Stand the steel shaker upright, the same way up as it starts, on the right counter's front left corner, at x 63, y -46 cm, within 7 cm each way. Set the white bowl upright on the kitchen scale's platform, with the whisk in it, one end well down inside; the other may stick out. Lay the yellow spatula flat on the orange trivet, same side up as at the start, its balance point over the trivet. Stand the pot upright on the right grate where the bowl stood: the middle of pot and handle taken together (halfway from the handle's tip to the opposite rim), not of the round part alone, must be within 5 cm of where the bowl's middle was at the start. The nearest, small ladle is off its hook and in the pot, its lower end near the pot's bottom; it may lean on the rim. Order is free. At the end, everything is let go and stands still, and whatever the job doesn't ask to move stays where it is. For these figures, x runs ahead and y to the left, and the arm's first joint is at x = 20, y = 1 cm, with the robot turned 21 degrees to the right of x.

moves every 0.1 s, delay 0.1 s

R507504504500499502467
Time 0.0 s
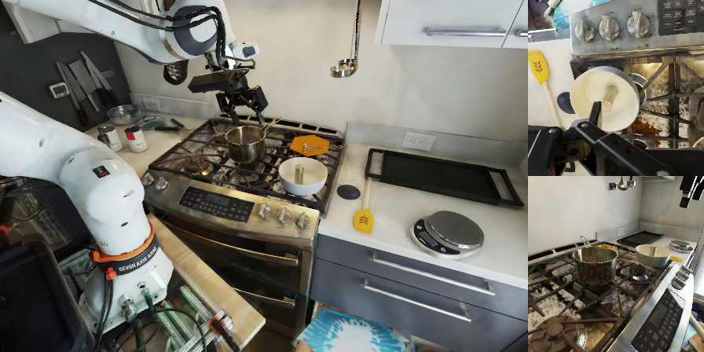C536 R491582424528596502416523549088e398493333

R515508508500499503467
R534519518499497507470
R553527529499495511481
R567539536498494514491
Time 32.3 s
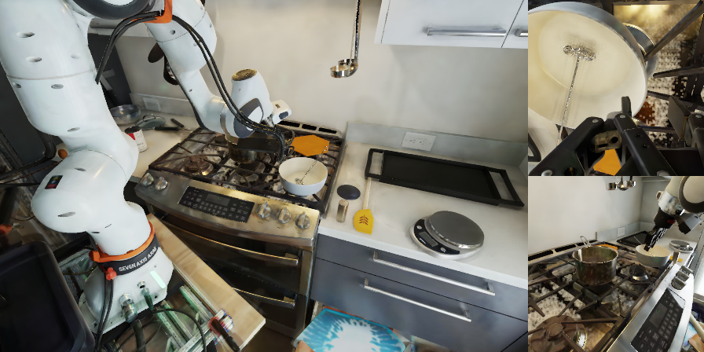C536 R513626448528592529411513543039e440492368

R498502497
R498502497
R498502497
R498502497
R498502497
R498502497
R498502497
R498502497
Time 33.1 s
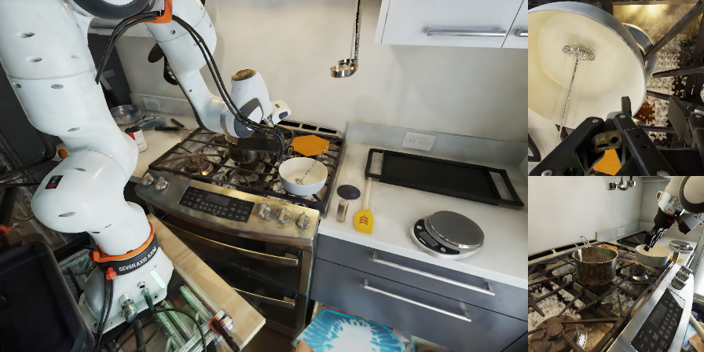C536 R512626449528592529411513544039e440492368

R499502497
R500501498
hold
hold
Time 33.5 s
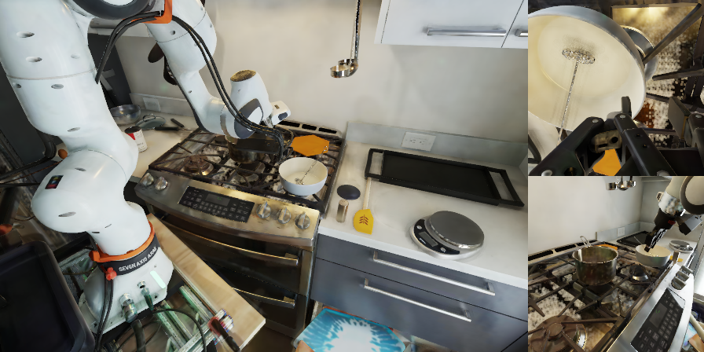C536 R512626448528592528411513544039e440492368

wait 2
R502507502
R504515504
R508528508
R512538514
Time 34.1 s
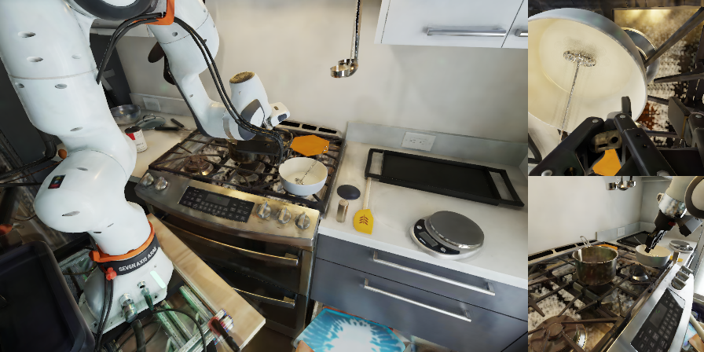C536 R512627447529592528411515544039e441493368

R513537516
R514533516
R513524515
R513516514
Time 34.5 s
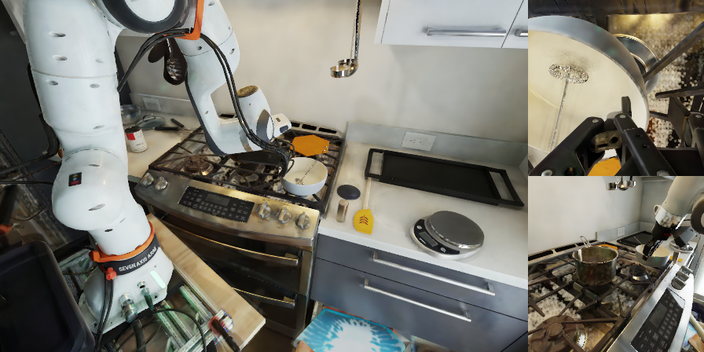C536 R513638449527592528411513544039e451498373

R511508511
R510503509
R508500507500500499461
R508498506500500499461
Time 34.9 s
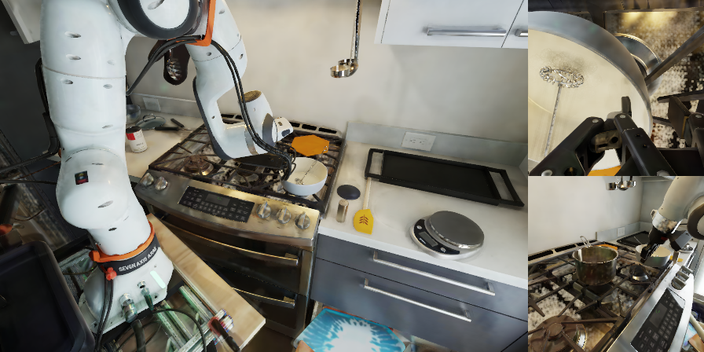C536 R515642451527592528411513544037e454500376

R507498505500500499464
R507498505500500499475
R506499504500500499485
R506499504499500499494
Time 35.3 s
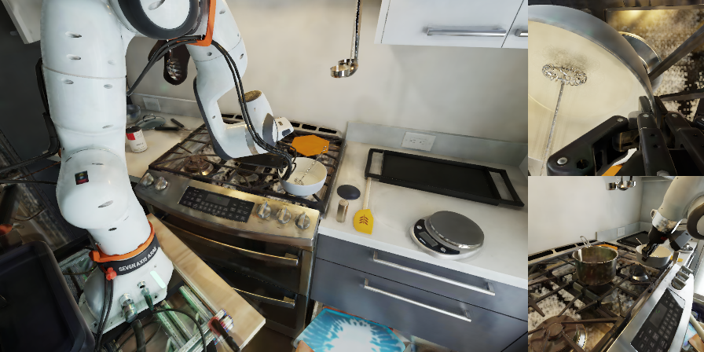C536 R515641451527592528411513544006e454500376

R506499504499500499495
R506499504499500499495
R506499504
R506499504
R506499504
R506499504
R506499504
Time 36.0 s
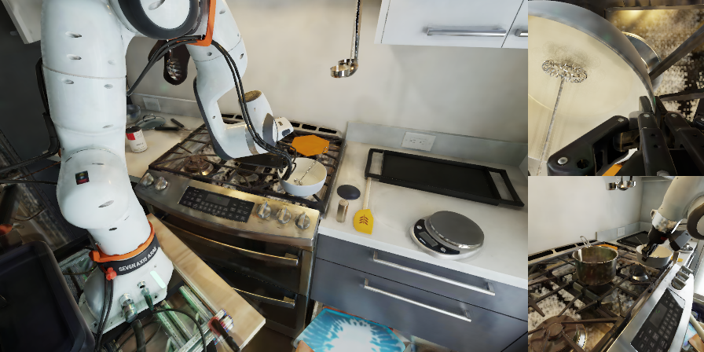C536 R515641451527592528411513544006e454500376

R506499503
R505488501
R503478500
R502471499
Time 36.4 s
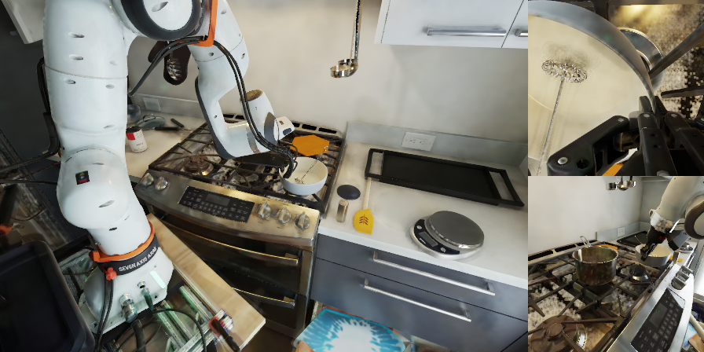C536 R516641453527592528411513544006e454500376

R502465496
R501471492
R498479489
R496488487
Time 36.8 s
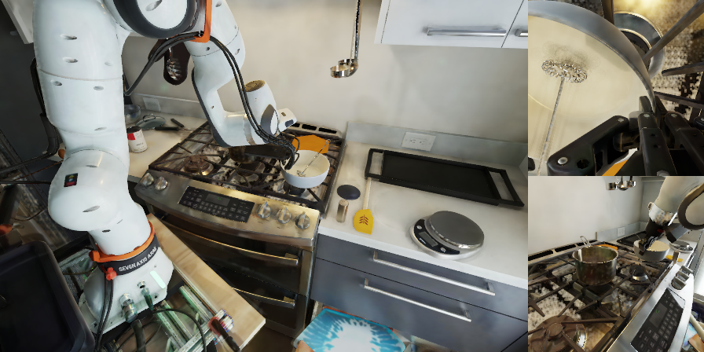C536 R518635455528592529411513544006e453499373

R494493487
R495494488
R495493489
R496493489
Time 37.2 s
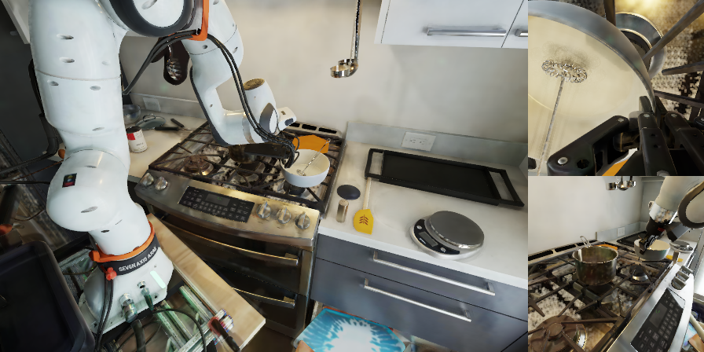C536 R517634455528592528411513544006e452498372

R496492489
R496492489
R496492489
R498485488
R500478487
R511472482
R520469478
